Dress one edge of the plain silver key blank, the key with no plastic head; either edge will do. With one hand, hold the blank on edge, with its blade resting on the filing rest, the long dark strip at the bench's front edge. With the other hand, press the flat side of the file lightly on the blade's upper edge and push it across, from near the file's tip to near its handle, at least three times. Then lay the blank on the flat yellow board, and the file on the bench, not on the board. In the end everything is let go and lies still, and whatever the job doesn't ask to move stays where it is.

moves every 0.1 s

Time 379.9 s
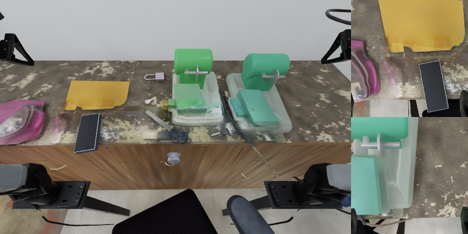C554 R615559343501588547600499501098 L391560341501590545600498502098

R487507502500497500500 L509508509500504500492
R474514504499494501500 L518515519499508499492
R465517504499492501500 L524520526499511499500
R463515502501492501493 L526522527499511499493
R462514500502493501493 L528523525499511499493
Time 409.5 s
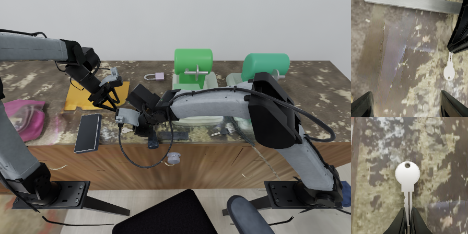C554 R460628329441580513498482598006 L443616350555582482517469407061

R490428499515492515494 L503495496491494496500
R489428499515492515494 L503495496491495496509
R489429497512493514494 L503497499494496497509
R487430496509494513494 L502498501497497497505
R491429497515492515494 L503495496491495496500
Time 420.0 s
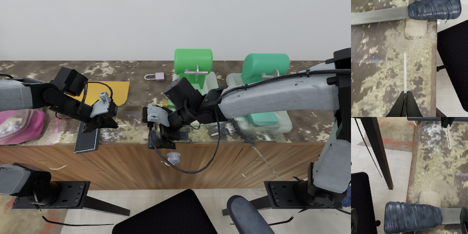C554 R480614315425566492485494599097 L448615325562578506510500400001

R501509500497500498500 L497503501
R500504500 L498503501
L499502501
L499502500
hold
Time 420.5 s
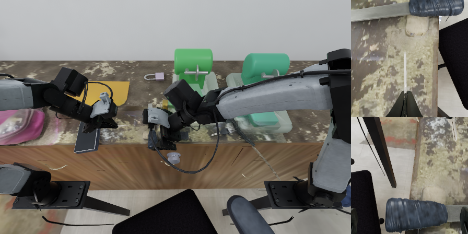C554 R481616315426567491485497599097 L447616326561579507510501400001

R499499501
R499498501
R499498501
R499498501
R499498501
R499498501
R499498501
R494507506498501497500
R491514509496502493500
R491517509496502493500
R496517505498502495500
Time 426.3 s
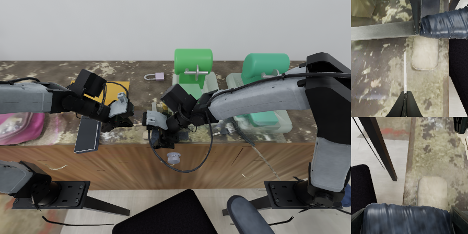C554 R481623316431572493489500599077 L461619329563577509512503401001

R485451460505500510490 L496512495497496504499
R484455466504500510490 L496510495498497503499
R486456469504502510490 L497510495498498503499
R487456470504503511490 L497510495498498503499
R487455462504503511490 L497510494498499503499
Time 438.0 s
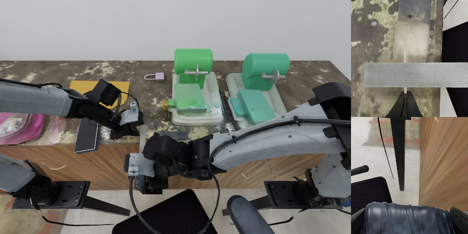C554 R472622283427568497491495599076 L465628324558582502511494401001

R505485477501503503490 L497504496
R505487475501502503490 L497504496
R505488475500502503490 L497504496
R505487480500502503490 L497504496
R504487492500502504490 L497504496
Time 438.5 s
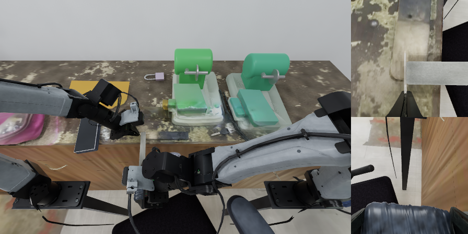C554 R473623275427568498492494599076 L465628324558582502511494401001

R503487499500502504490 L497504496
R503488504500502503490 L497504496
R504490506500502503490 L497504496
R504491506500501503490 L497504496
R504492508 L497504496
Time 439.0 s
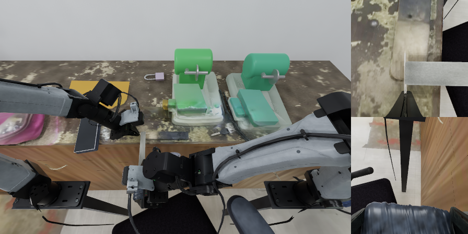C554 R472623276426567499493494600076 L465628324558582502511494401001

R505493506 L497504496
R504493502 L497504496
R504493499 L497504496
R504493499 L497504496
R504493499 L497504496
R504493499 L497504496
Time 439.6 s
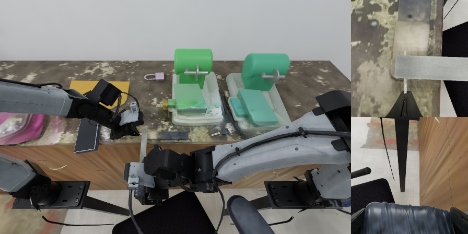C554 R473623278426567500494494600076 L465628324558582502511494401001

R504492499 L497504496
R501490499 L497504496
R500491499 L497504496
R499495499 L497504496
L497504496
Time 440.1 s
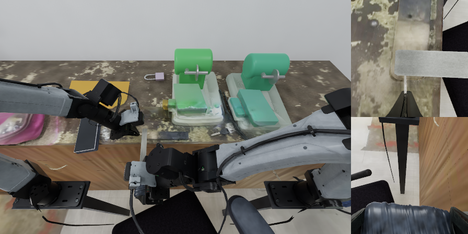C554 R473621277424565500494494600076 L465628324558582502511494401001

L497504496
L497504496
L497504496
L497504496
L497504496
L497504496
L497504496
L497504496
L497504496
R502501505500498500490 L497504496
R504501511500496500490 L497504496
R507515509499497498490 L497504496
R507528504497498497490 L497504496
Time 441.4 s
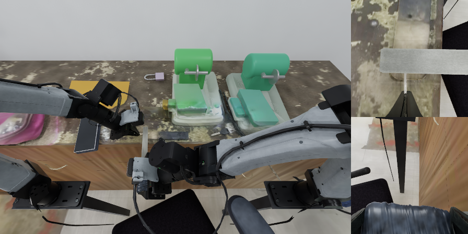C554 R474622280424565498492494599076 L465628324558582502511494401001

R506530498497498496490 L497504496
R505529505498500495490 L497504496
R504525516500502495490 L497504496
R502519526500503496490 L497504496
R501519532500502496490 L497504496
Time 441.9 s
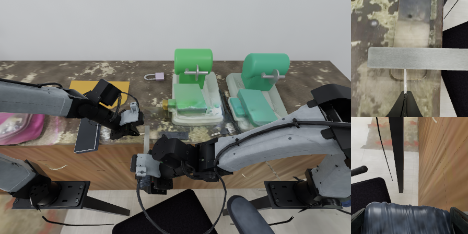C554 R475625284424565498492494600076 L465628324558582502511494401001

R499518533499501496490 L497504496
R497517532499500496490 L497504496
R495516532499500496490 L497504496
R495516531499499497490 L497504495
R495516532499499497490 L497504496
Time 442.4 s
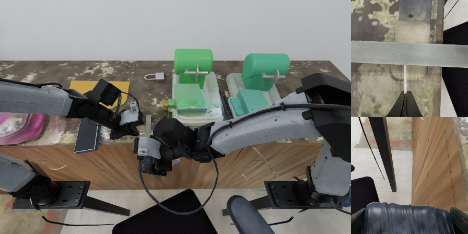C554 R474625298425566500493493600076 L465628324557582502511494401001

R496516532498499497490 L497504495
R495516532498500497490 L498504495
R496517532499500497490 L498504495
R494501514499498498490 L498504495
R492485497499496500490 L498504495
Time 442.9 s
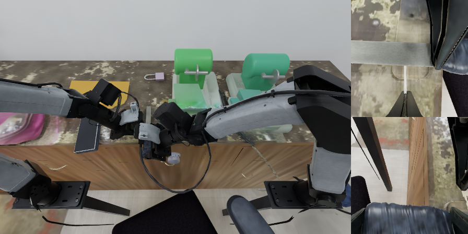C554 R473625309425567499493493600076 L465628324557582502512495401001

R492482477499497501490 L498504495
R493480465499498502490 L498504495
R494477454499499503490 L498504495
R498483464 L498504495
R500491468 L498504495
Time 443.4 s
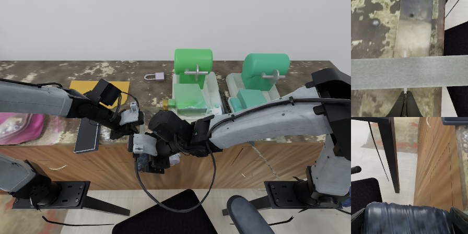C554 R472620295425565494487494599076 L465628324557582502512495401001

R501497468499504500490 L498504495
R502498462499504500490 L498504495
R502501459499503500490 L498504495
R502505461500504501490 L498504495
R505519480498505498490 L498504495
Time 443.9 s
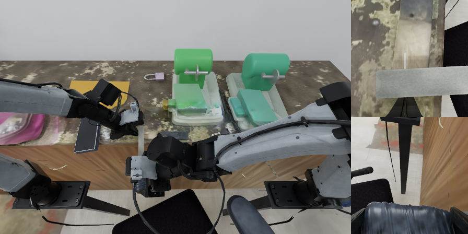C554 R473621279425565493486494599076 L465628324557582502512495401001

R508532497496505496490 L498504495
R506529507497505496490 L498504495
R505527515498506495490 L498504495
R504524522499507495490 L498504495
R502519530500506496490 L498504495
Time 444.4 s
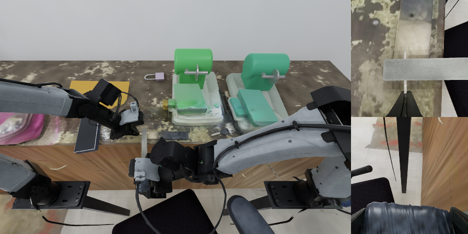C554 R474625282424565495489495599076 L465628324557582502512495401001

R501518533500504496490 L498504495
R499517534500503496490 L498504495
R497516534499501496490 L498504495
R496515533499500497490 L498504495
R496515533499500497490 L498504494
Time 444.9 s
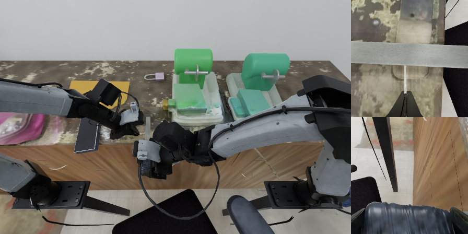C554 R474625296425566499493493600076 L465628324557582502512495401001

R496516531499500497490 L498504494
R495515531499499497490 L498504494
R496516532498499497490 L498504494
R496516532498500497490 L498504494
R497516523498500497490 L498504494
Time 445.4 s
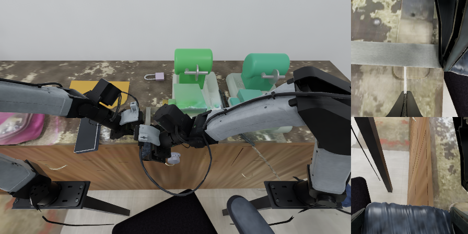C554 R473625308424565499493493600076 L465628325557582503512495401001

R495500504499498498490 L498504494
R492482488499496500490 L498504494
R492483488499497501490 L499504494
R492484491499498502490 L498504494
R490484493500498503490 L498503494
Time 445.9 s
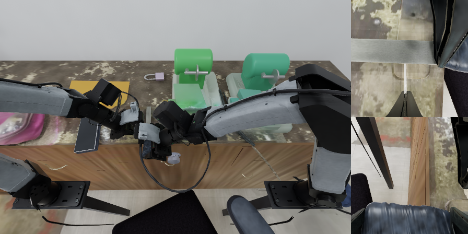C554 R474625309427568498492494599076 L465628325557582503512495401001

R490485495500499503490 L499503494
R490484495500499504490 L499503494
R490484495500499504490 L499503494
R491485496500499504490 L498503494
R493488498 L498503494
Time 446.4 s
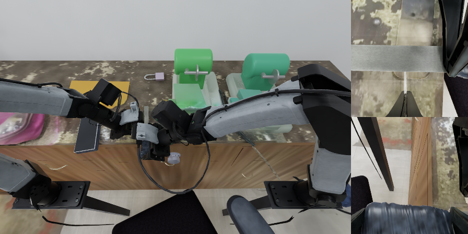C554 R472622307425566497490493599076 L465628325557582503512495401001

R496493500 L499503494
R498498500 L499503494
L498503494
L499503494
L499503494
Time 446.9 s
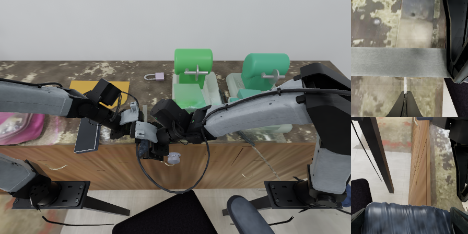C554 R471621307424565497491494599076 L465628325557582503512495401001

R508486493 L483486493498501500499
R515472486 L468469492499501499499
R507475497500503500490 L464464506506502497499
R496490513500506498490 L473462526517503492499
R490513526499508494490 L483462533521505489499
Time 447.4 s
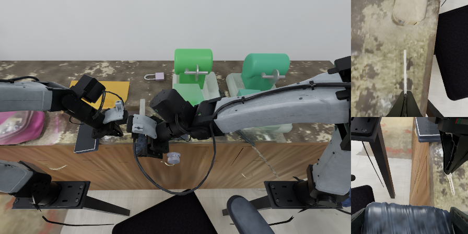C554 R471608305422562497491493599076 L449625323549587501517491402001

R485522535499510494490 L486462536522506490499
R484529539499511493490 L486463540522507491499
R486532541499512492490 L488462543523507491499
R486532542500512493490 L489461548525506491499
R485530542500512494490 L489463549525506492499
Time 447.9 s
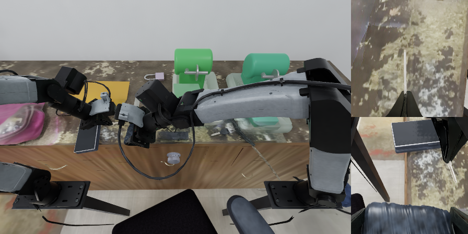C554 R461609315423563503499494600076 L438621333548586514516506402001

R486531543500512494490 L489465551525506492499
R490537541499512493490 L488467553525507493499
R493541539499512492490 L487468552524507494499
R495545537499511492490 L487468551524507494499
R498544531499510492490 L486468551524507494499
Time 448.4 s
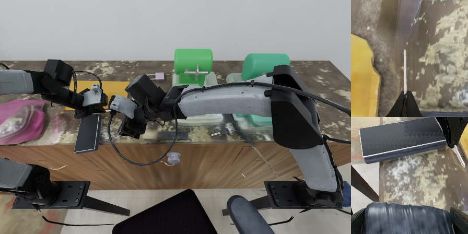C554 R454613326424565510509495599076 L427621348546584528515523404001

R501542527499508492490 L485469551524507495499
R504540524499507492490 L485469551524507495499
R505535520500506494490 L484469551525507496499
R507533517500506494490 L482470550525507497499
R508531514500505494490 L481470548524507497499
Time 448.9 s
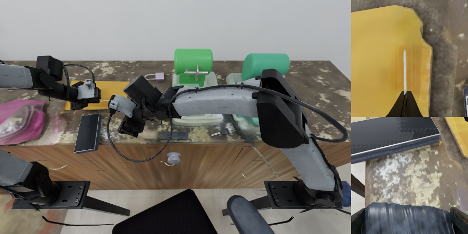C554 R452616329426566512512495599076 L417622363543580541513540409001

R508530514500504494490 L481472547523507498499
R507530513500504494490 L482473545522507498499
R507530513500504494490 L485473540521507498499
R508527511499504495490 L489472535519507497499
R506517508500503497490 L493473531517507497499
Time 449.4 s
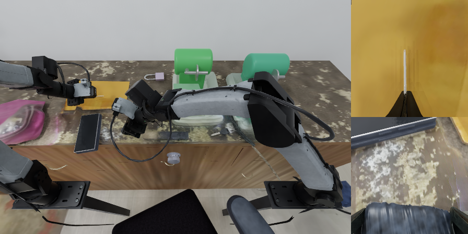C554 R453622332429569515515495599076 L407625372541577549511549414001

R503506503 L495473529516507496499
R501502499 L497473527516507496499
R501502498 L498472526515506496499
R501502497 L499471525515506496499
R501503497 L499470526515506495499
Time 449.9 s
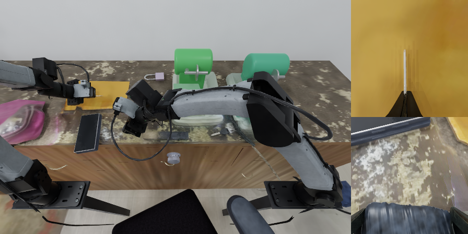C554 R454623334429569516517494598076 L405628375541576550509552415001

R502503497 L498472524514505495499
R502503498 L497473524514505496499
R502502498 L499474521513505496499
L500474519512505496499
L501473517511504496499
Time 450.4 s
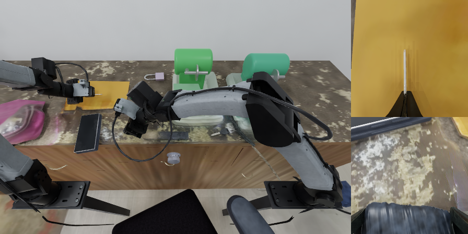C554 R454624333430570516517494598076 L404628378542574552508554416001

R500498500 L501473517511504496499
R499497500 L501474517511504496499
R499497500 L501474517511504496499
R499497500 L502475514510504496499
R499497500 L504480509507504497499
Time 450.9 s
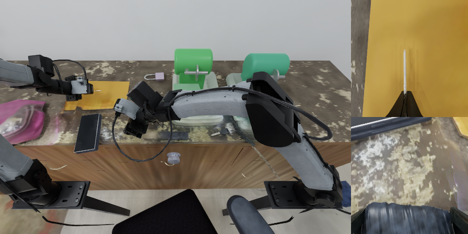C554 R454624333430570516517494598076 L403625381543571556508558419001

R499497500 L505486505505503497499
R499497500 L503489503504502498499
R499497500 L502492502
R500498501 L500494501
R499497501 L499494501
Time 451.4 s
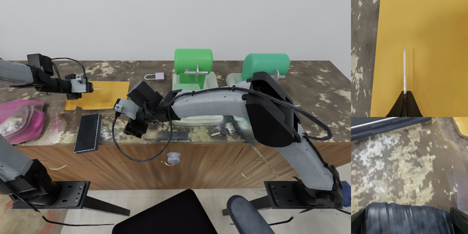C554 R454624333430570516517494598076 L404623382547568556507561421001

R499498500 L499495501
R499498500 L499496501
R500498501 L499497501
R500498501
R499498500
R499498500
R501504500499500498490 L500511497495499500499
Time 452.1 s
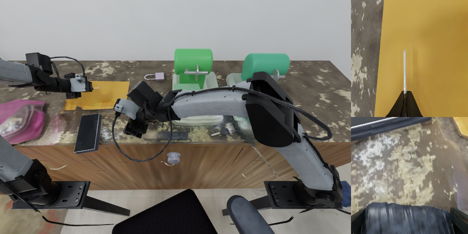C554 R455624333430570516517495598076 L404621382547567557507562422001

R502510499498500497490 L501523494491499499499
R501513499499500497490 L501525494492499499499
R499514500 L501527495492499499499
R499515501 L501526494493499499499
R499516501 L500523495494499499499
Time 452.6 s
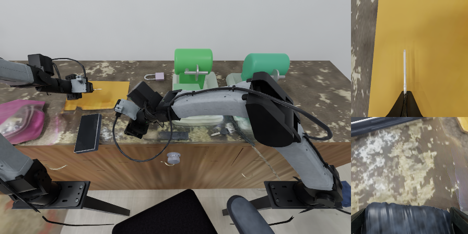C554 R455625333431571515517495598076 L404623382547568556507560420001

R499516500499500499522 L501521495494499500517
R500516500499500498522 L501521494494499499517
R501517500498500498515 L501520494494500499511
R502518499498500497500 L501520494494500499500
R502518499498499497500 L501520494494500499500
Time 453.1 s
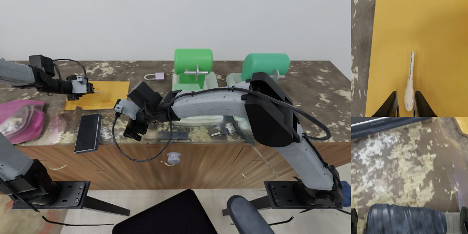C554 R455626333431570515517495598097 L404625381547569555508559419017

R501516499499500497500 L501516495495499500500
R500499500500500500500 L495502490497500500500
R499479501501500503500 L490491485
R503459501503500505500 L483478479500500500512
R506441499504500508500 L479466476502500501512
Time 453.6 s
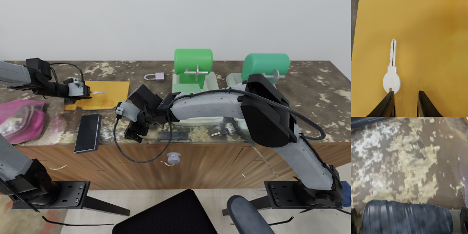C554 R455627333432571515517495598097 L400626376547573550510552415025

R513421497505500510500 L479451475505502501517
R518410496506500512500 L480443474506503501511
R515431498504500509500 L488455486507504501505
R511459500503500506500 L495467500510504502500
R509486500 L502481503507504501500
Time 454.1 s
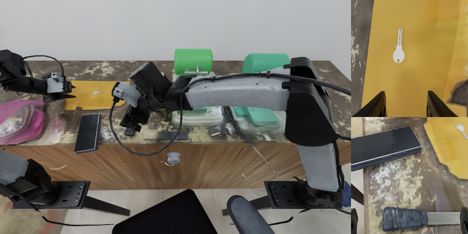C554 R458604332424563519518492598097 L393614368546573551510553415039

R509497499 L503487501505503500500
R507493499 L503487501504502500500
R506490500 L503487501504502500500
R504488500 L502488501504501500500
R502486500 L501491502503501500500
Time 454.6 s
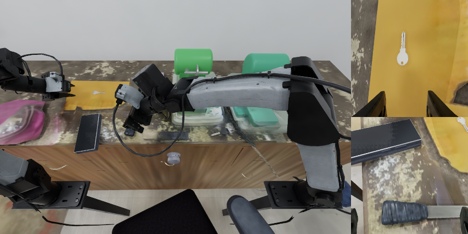C554 R460605332425563519518492598097 L394611368547571552508555417039

R501488499 L501496501
R500495499
hold
R500504499
R500504499
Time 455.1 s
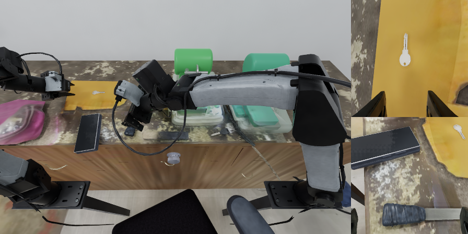C554 R460602332424562519518491598097 L394611368547571553508556417039

R500503499
R500503500
R500502500
R500502500
R500502500
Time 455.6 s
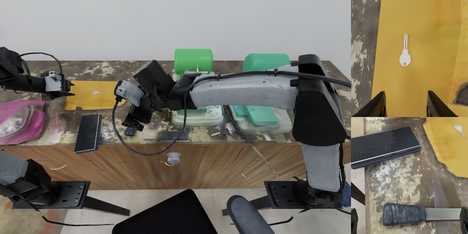C554 R460602332424562519517491598097 L394611368547571553508556417039

R500502500
R500502500
R500502500
R500502500
R500502500
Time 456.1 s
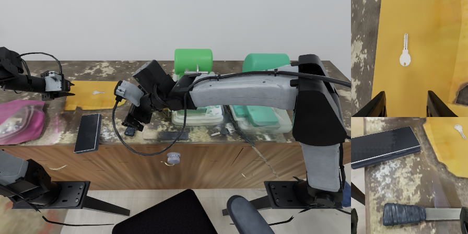C554 R460602332424562519517491598097 L394610368547571553508556417039

R500502500
R500502500
R500502500
R500502500
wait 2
R500502500
done
